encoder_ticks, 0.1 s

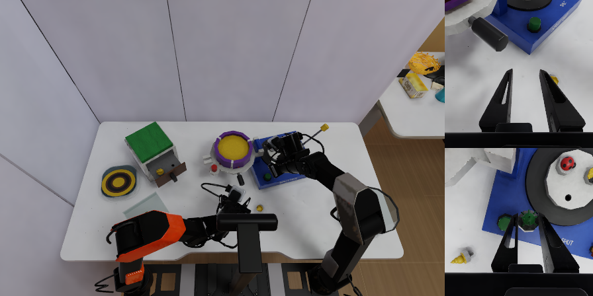R joints 24 103 -79 32 0 -10, 371 -167 106, 47 22 -85, 53 -85 7, 24. L joints -70 104 -45 -35 31 -17, 244 -48 97, 72 -53 -46, -56 -83 8, 32. Camera -81 49 943, 53 -2 -85, -1 -100 2
2318,3219,1147,2408,2045,1938,24,1248,3237,1533,1649,2396,1859,32

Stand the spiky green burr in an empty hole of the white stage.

2273,3212,1200,2294,2044,1976,0,1234,3297,1463,1694,2355,1893,32
